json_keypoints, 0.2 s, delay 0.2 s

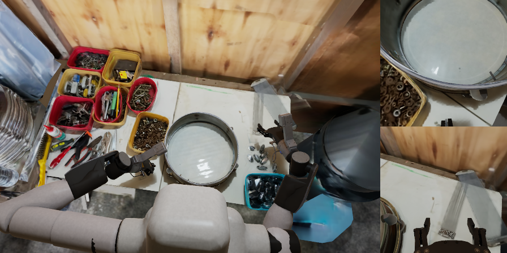R 468 -320 159, 80 22 -56, 26 -96 -1, 70. L 274 191 66, 20 -33 -92, -86 -50 -1, 4. Camera 57 19 1159, 36 1 -93, 5 -100 1
{"right": {"points": [372.6, -346.5, 226.9, 456.1, -276.3, 159.4, 480.1, -363.5, 158.9]}, "left": {"points": [249.9, 229.7, 177.2, 263.4, 184.4, 66.3, 284.4, 196.6, 66.5]}}

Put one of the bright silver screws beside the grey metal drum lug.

{"left": {"points": [245.1, 227.0, 130.3, 259.2, 182.9, 19.1, 276.5, 193.0, 19.1]}}
